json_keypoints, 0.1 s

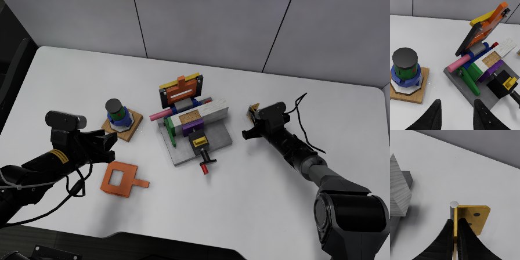R 511 -155 64, 70 49 -52, 56 -83 -4, 3. L 311 194 237, 70 -30 -64, -17 -95 26, 28. Camera 101 -46 870, 38 6 -92, 16 -99 0
{"right": {"points": [426.9, -214.3, 125.8, 504.6, -145.6, 64.3, 517.4, -164.6, 63.5]}, "left": {"points": [226.5, 230.1, 314.1, 307.0, 170.9, 243.4, 315.2, 216.3, 230.9]}}

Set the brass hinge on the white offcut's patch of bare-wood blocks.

{"right": {"points": [439.0, -216.9, 149.6, 526.5, -161.7, 88.1, 534.1, -180.0, 85.6]}, "left": {"points": [240.5, 234.3, 311.6, 325.1, 181.3, 241.0, 337.7, 226.5, 237.8]}}
